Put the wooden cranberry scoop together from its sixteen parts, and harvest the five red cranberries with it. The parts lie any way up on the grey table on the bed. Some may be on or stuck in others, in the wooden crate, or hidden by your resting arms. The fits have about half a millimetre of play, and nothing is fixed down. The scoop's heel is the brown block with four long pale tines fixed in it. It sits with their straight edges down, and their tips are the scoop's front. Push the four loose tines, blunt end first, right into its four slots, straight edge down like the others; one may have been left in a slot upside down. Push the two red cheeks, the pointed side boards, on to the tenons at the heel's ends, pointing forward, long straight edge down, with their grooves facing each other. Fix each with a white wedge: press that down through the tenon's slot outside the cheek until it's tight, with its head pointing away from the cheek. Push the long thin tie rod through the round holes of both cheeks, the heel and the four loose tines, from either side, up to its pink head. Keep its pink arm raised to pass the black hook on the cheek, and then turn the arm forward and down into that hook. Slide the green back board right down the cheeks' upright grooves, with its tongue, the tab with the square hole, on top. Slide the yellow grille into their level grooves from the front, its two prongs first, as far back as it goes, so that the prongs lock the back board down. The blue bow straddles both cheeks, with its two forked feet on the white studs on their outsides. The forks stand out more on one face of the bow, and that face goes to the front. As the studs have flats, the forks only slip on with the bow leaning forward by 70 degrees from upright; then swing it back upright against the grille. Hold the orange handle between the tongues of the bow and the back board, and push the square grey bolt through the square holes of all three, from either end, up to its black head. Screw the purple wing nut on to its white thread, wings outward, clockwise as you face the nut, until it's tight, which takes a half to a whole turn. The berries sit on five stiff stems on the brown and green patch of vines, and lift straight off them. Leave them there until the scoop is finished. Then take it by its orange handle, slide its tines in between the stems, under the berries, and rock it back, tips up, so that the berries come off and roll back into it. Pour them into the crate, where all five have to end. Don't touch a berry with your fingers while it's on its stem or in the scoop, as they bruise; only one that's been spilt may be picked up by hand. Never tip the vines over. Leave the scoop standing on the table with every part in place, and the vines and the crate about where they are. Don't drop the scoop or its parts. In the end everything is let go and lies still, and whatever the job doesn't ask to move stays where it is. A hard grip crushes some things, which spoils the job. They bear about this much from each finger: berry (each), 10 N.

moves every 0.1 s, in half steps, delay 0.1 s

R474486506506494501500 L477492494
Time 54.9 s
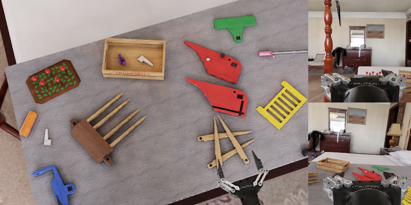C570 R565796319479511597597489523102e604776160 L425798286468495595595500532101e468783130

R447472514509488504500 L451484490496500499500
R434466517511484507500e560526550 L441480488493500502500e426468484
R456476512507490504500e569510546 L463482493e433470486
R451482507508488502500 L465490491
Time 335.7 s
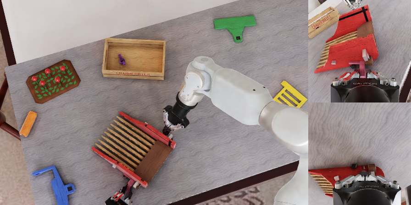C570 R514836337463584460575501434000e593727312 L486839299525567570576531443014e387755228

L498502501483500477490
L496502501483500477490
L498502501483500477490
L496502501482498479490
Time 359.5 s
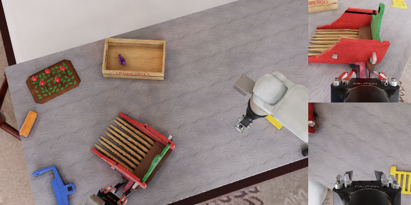C570 R581816347495600502564502576060e606678285 L486839299547570554580492440025e383747217

R545510525496504493500e444494527
R559512529493502488500
R571516536493502488500
R545510525496502493500
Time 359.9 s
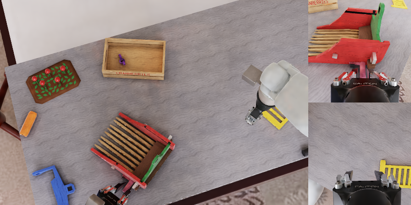C570 R591819352500600497566502575060e599680291 L486839299547570554580492440025e383747217

R545512525496502493500e471518528
R554516530492502490500e467528535
R570518536493504488500
R545512525496502493500
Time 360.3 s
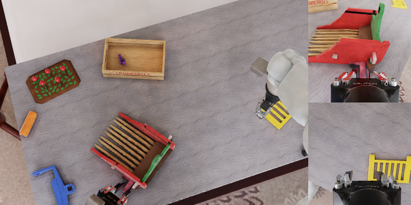C570 R602821357506599492567502574060e595685297 L486839299547570554580492440025e383747217

R545512525496502493500
R553516529494502490500
R558518531494502490500
R545514525494502492500
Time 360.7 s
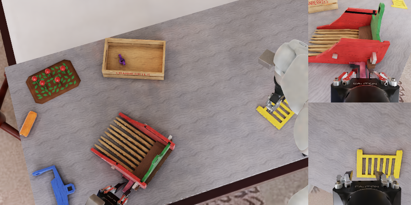C570 R611824362511599487568502573060e593693302 L486839299547570554580492440025e383747217

R536514521498502493500
R529514517498500493500e510530511
R524512510e512528509
R514512512
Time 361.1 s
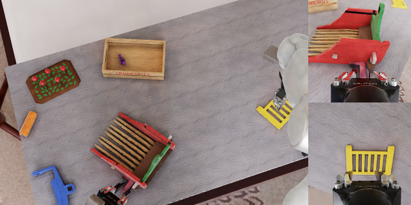C570 R618827365515598484569501573060e593700305 L486839299547570554580492440025e383747217

R513508507499502498500
R513508505
R515508508
R513506507499500498500
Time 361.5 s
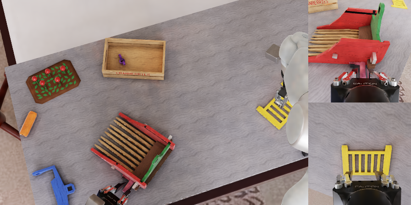C570 R620829366515597484569501572060e593703307 L486839299547570554580492440025e383747217

R515506506
R509504504e510512502
R503502503
hold
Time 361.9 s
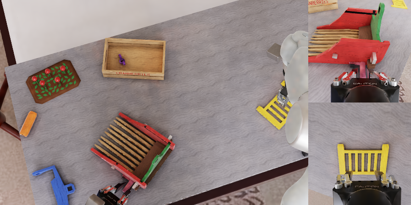C570 R622830367516597483569501572060e593705307 L486839299547570554580492440025e383747217

hold
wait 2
R505522495
R509546490
R507552487
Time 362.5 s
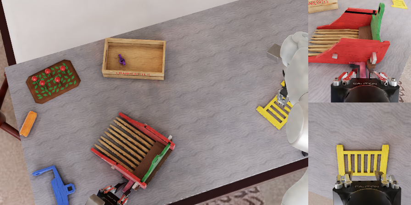C570 R623834366517597483569500572060e594707308 L486839299547570554580492440025e383747217

R505544489
R503532495
R503524497
R500512500500500500460
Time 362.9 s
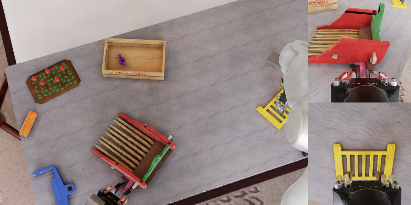C570 R624841365516597483569501572060e595712309 L486839299547570554580492440025e383747217

R500504500500500500460
R500500502500500500460
R498500501500500500460
R498500501500500500460
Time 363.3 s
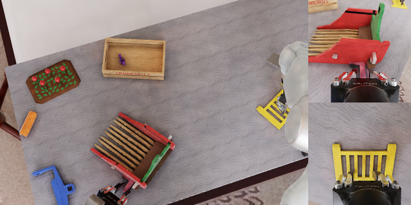C570 R624842365516597483570501572049e595712309 L486839299547570554580492440025e383747217

R498500501500500500460
R498486501
R498474500
R501446502
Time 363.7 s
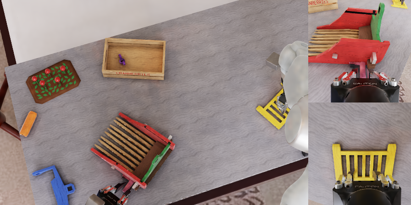C570 R624839365516597483570501572049e595710308 L486839299547570554580492440025e383747217

R502428500
R501450504
R500484502
R501500496e509502498
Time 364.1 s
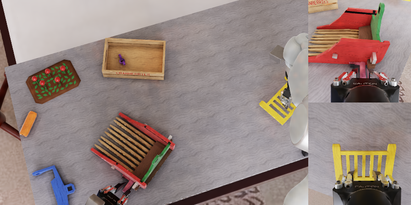C570 R624830365516597483570501572049e595705306 L486839299547570554580492440025e383747217

Re509502498
hold
hold
hold
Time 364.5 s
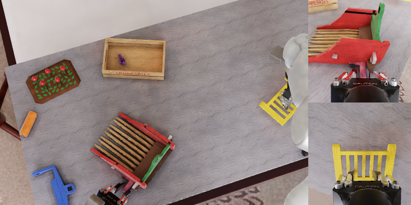C570 R624830365517597483570501572049e595704306 L486839299547570554580492440025e382746215

hold
R494488517501484496490 L487478485
R486478532504468493490 L475456467
R476480537506466493490 L482438481504502499500
R478488532505472495490 L494428501508506500500
R481492526503476497490 L496430509508506502500
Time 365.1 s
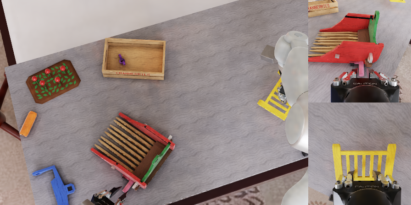C570 R621827372524597490552496585049e592702306 L483828295548569554578493438025e381742206

R475490533503472495490e494494501 L503430513516514502500
R470490540506466493490e492492498 L513428515524522502500
R471494528504478499490 L505454514518514502500
R469494525502476499490 L508464510517514504500
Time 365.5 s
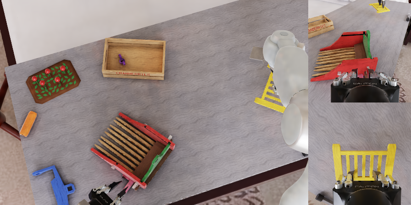C570 R616825378528596498535492593049e589700306 L484816297553564556571502430025e381739201

R462490538505466495490 L514460510523522506500
R448488545505462495490 L516460510525526508500
R444488542505462497490e488494499 L512466511524528510500
R442490542505462497490e492494498 L509470513524528510500e500506498
